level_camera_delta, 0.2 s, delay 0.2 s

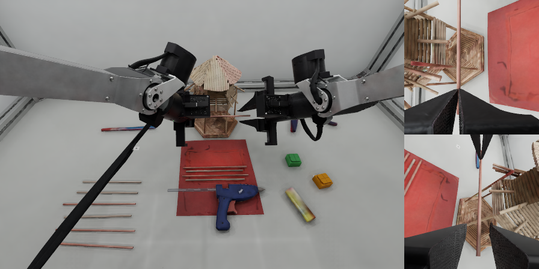R 107 354 408, -65 59 48, -2 -64 77, 29. L -32 351 405, 26 74 62, 1 64 -77, 3. Camera 475, -1 72 69, 100 1 0

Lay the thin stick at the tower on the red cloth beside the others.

R498501510500500500471 L500499509499500500497
